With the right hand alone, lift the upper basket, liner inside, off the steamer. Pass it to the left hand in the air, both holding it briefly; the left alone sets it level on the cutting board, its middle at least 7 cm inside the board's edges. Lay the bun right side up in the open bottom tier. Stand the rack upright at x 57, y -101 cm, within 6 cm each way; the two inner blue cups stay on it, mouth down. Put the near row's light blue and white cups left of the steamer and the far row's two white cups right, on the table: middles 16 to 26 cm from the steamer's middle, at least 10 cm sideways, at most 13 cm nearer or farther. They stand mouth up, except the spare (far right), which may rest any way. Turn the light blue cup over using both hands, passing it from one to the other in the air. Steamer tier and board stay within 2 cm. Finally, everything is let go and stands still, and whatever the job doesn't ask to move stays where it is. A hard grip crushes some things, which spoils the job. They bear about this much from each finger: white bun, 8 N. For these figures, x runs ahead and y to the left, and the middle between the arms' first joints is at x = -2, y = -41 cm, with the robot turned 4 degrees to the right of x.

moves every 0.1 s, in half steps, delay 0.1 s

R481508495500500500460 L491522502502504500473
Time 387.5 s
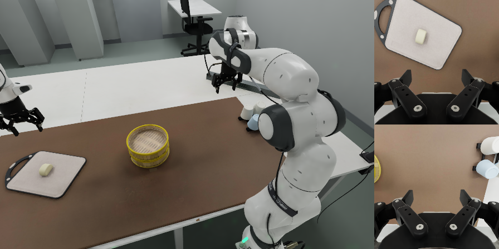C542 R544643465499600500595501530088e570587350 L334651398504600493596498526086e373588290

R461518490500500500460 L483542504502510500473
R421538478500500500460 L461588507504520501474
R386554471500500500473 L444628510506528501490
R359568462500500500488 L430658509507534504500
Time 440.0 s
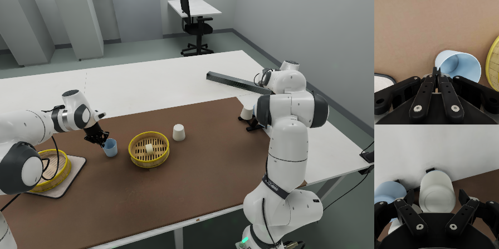C542 R623702488496600498500499400067e581604382 L383708432511599501599488505003e380601318

R486502498505500505460 L511504505501500490527
R490486498505500505460 L509486506500500492526
R494470499503500505460 L505470505500500494514
R497440497503498505460 L507438504
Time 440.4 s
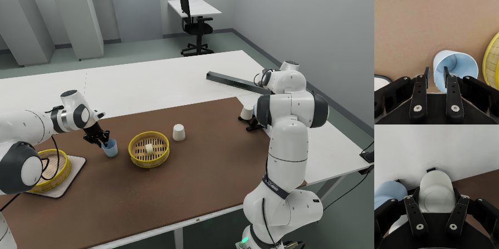C542 R623702488496600499500499400064e581604381 L384708432515599502599485506029e379600318

R499412498 L510408502500502494500
R501374494 L532394496500502475500
R508348494 L552394491500502459500
R482360483498500510490 L566412486500502442510
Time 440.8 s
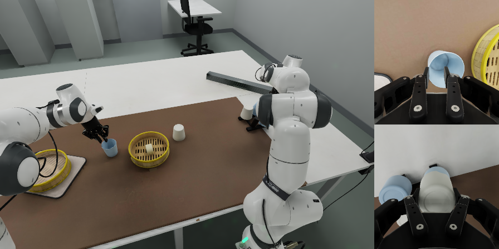C542 R622688489494600501501501400064e582601378 L388696433525597503597475505029e378599316

R456386472497500514490 L572432483500502434510
R408428458496500524490 L578444485501502430509
R366458449495502534490 L582448486501502430500
R336474439495502542490 L585452483501502430500
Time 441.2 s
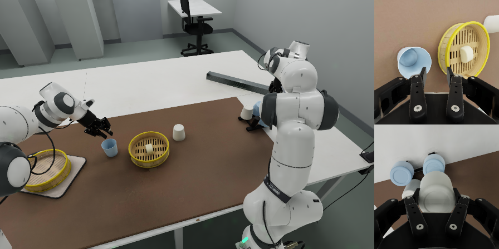C542 R612674485485599501503501400064e581597372 L399686432558582505582442504039e375598314

R324480428495504544490 L587454483501504430500
R322480421494504546490 L587456483502504428500
R321476417496504547490 L587456483502504428500
R323474416496502547490 L586456485500504426500
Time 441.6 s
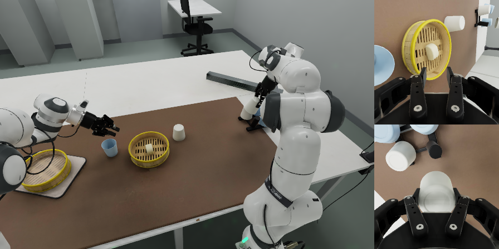C542 R582672477461592499503500400064e579592363 L414678430586551507551414502039e371599316

R325474416497502545490 L587456483500504426500
R327474419497504545490 L584454484502506426500
R328474423497504545490 L583454484502506428500
R329476425497504543490 L574456486502504435500
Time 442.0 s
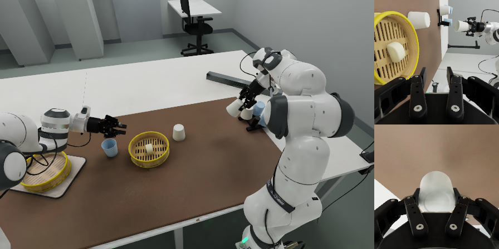C542 R559669468443582497504500400064e578589355 L425673429598520507520402501039e369602319

R333476426497504543490 L565460488503504441500
R333476428497504543490 L549466488501504455500
R334476429497504543490 L536470489501504465500
R336474429499502543490 L521476491502504478500
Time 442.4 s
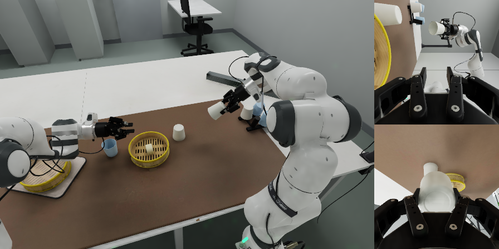C542 R529666457424565495504498400064e576586347 L433669428600494507494400500039e367606323

R338474430501502544490 L511480490502504486500
R338474432501502544490 L504484491500504492500
R340476432501502544490 L504484491500504494500
R339474434502502542490 L504486491500504494500
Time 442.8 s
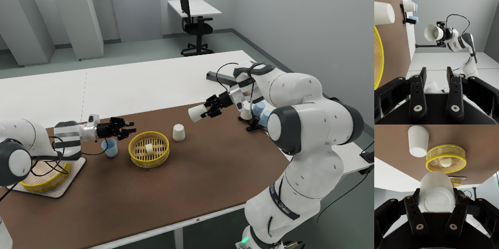C542 R503664448411546495504497400064e574585343 L434668428599492507492400500039e366607324

R341474435504500542490 L506486491500504494500
R341472437504500542490 L506490493500504494500
R343472437504500542490 L503494495
R344474441502502542490
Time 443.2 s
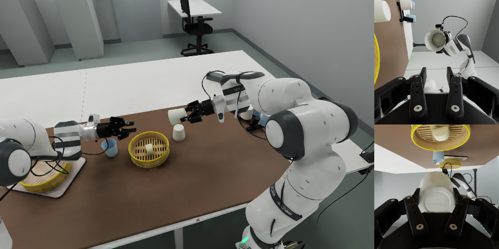C542 R477660438403526495505498400064e571585342 L434666427599489505489401500039e366607324

R344476448502502542490
R358482458501500537490
R374488468502500533490
R403490483501500527490
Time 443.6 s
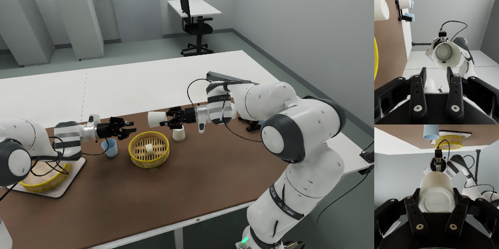C542 R457658428400508495505498400064e567586343 L434667427599489505489401500039e366607325

R427488494503500521490
R455482505502500517490
R472478513503500513490
R483478516503500511490
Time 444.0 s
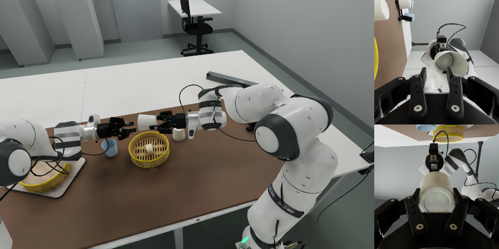C542 R451659426400504495505498400064e565587346 L434667427599489505489401500039e366607325

R486480515504500509490
R486482513502500509490
R486482513502500509490
R489486512502500507490
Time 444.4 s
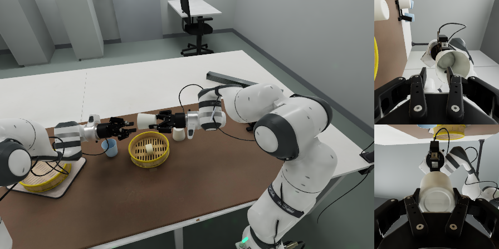C542 R450657427400502495505499400064e564587346 L434667427599489505489401500039e366607325

R492494508
R495498505
hold
hold
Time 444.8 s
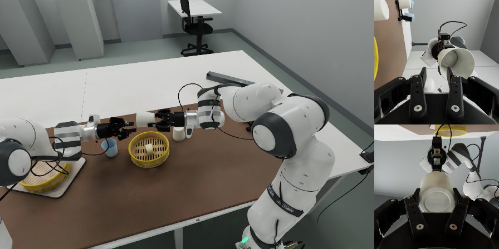C542 R449657429400500495505500400063e563587348 L434667427599489505489401500039e366607325

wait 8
L499494504501504504500
L497488505500508506500
L517488504500508508500
L539492500498508508500
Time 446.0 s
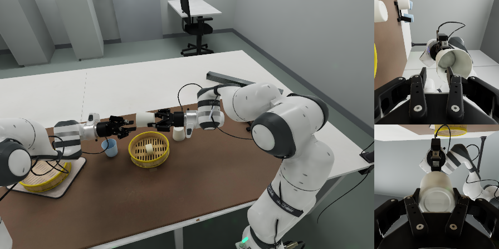C542 R449657429400500495505500400063e563588348 L435663429599488504488401499039e367607325

L555502495498508508500
L559510494498506508500
L550512498498504508500
L539510500498502508500
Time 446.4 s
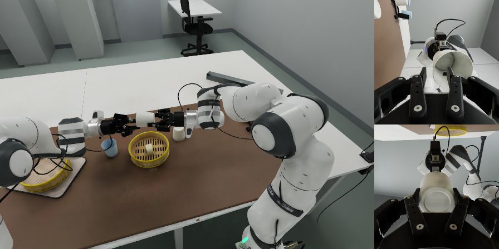C542 R449656429400500495505500400063e563587348 L442663428599489501489401499039e368607325

L524508504499500506500
R502504499 L514508503497500505500
R502504499 L507508504
L505508505
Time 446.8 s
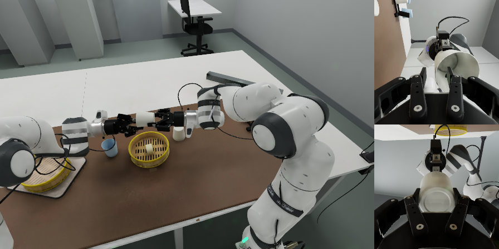C542 R449657428400500495505500400063e563587348 L444663427599490501490401499039e369607325

L507508506497500505460
L507508504499500506460
L507508504499500504462
L506506501499500504478
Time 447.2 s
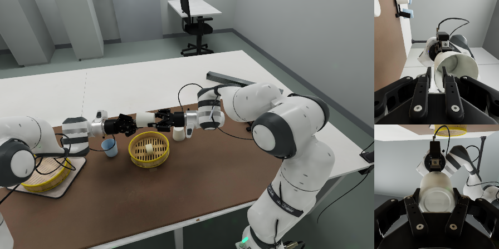C542 R449656428400500495505500400063e564587347 L444663428600491502491400500005e369607325

L502504499500500502493
L500504498
L500504498
hold
R498500500500498500521
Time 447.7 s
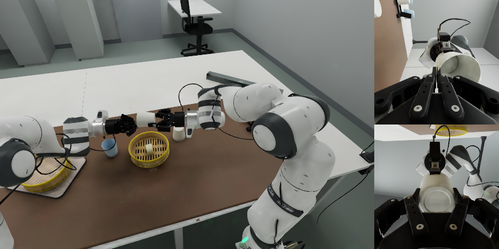C542 R450657428400500496504499400063e564587347 L445664428600491502491400500004e369607325

R498500500500498500521
R515498500500498500521
R531498500500498500516
R571500506500498498500 L489504493499500510497
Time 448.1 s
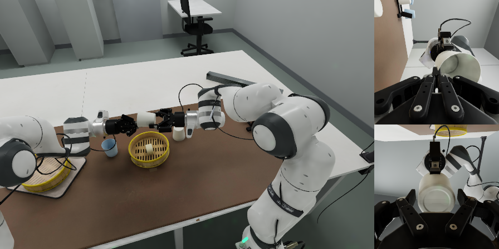C542 R451657429400500496504500400084e565587347 L445664428600492502492400501003e370607325

R607502509501498496500 L478508488499500518497
R641512530501498482500 L459516475501500537497
R659518549500498469500 L443518463501500554497
R663520564498498458500 L430518451500500564497
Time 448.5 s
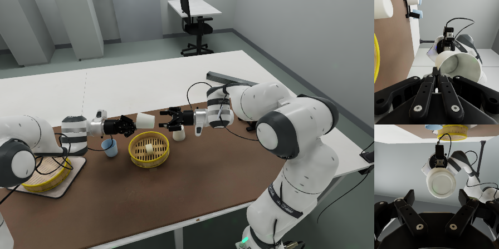C542 R470659435401509497504501400084e569586345 L439669428600510501510400501003e371603321

R661520574497498454500 L424520443499498570497
R654524583498500452500 L424524435500498572497
R648530592499500448500 L424530433500496574497
R647536595497500448500 L425534431500498572497
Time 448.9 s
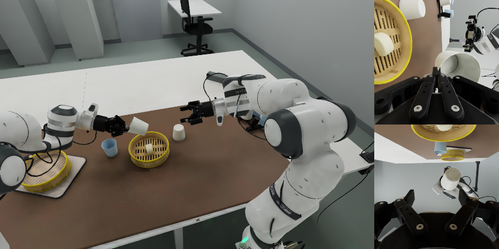C542 R494661446405532497503501400084e573586343 L427672422589545501545411502003e374596311

R648540598497500448500 L425538431498498572497
R649544604497500448500 L423540431498498572497
R652552609495500445500 L422542433498498572497
R653556611495500445500 L422542435498498572497
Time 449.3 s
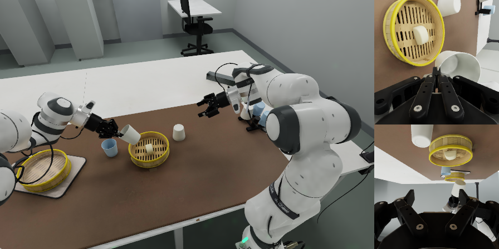C542 R513664457415552499503502400084e575586346 L417676417569572501572431503003e377591301

R653556613495500445500 L420540432498498572497
R655556612495500447500 L420540434499498570497
R658554610493500447500 L422540435499500570497
R660554609493500447500 L431536439499500562497
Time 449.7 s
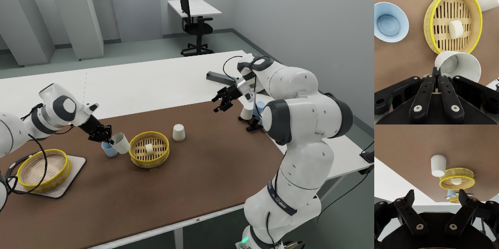C542 R538669473433574501502503400084e575589357 L404682410535594501594465505003e380588293

R662552608492500444500 L440534443499500553497
R665552606492502444500 L455528451498500541497
R667552607492502444500 L463524458498502532497
R667552607492502444500 L476518465499502520497
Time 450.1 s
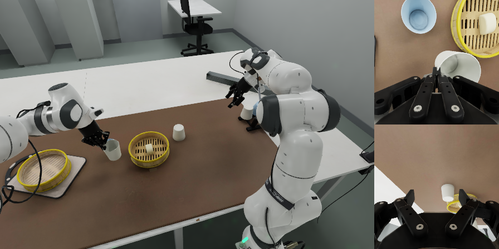C542 R558673485451587502501504400084e575594367 L398684406516599501598484506003e382588290

R669552605492502444500 L483514471499502512497
R667550605492502444500 L488512474500502508497
R668550603492502444500 L489512477500502508497
R643560588493504447500 L489510477500502506497
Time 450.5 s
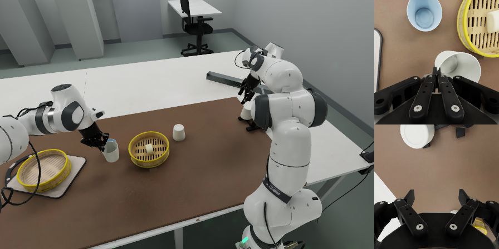C542 R583679500476597503502504400084e576603380 L397685405513599501599487506003e382587288

R619570574493504449500 L492510475499502506497
R578574549492504457500 L493508478
R549568533495502464500 L494504484
R532548521497502472500 L496502493
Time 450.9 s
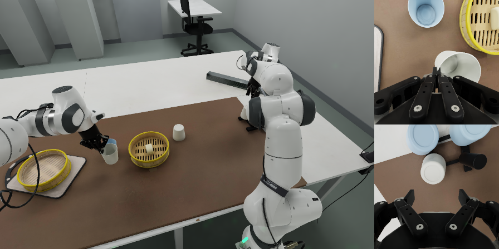C542 R593688507492600502502502400084e576610388 L396686402511599500599489505003e382587287

R524528510497502479500 L494500499
R524514504496504484500 L495500503
R526508503497504487500 L497500503
R526510503497504487500 L499500504
